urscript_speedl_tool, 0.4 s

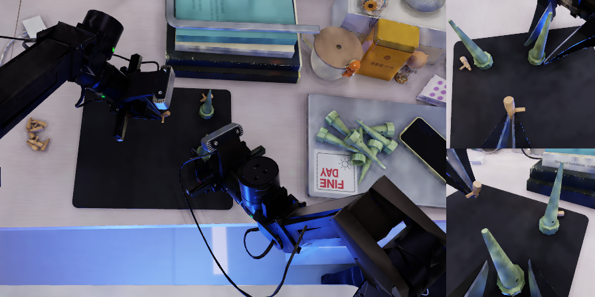R 57 814 335, -53 42 74, 83 6 56, 40. L -39 781 387, 66 75 -9, -13 0 -99, 4. Camera 849, 10 92 38, 99 -11 0

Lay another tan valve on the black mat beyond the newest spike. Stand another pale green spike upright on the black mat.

speedl(in_tool([0.056, 0.001, -0.061, 0.01, -0.12, 0.00]), a=5) # right
rq_move(139) # right
speedl(in_tool([0.000, 0.000, 0.000, 0.00, 0.00, -0.01]), a=5) # left
rq_move(255) # left
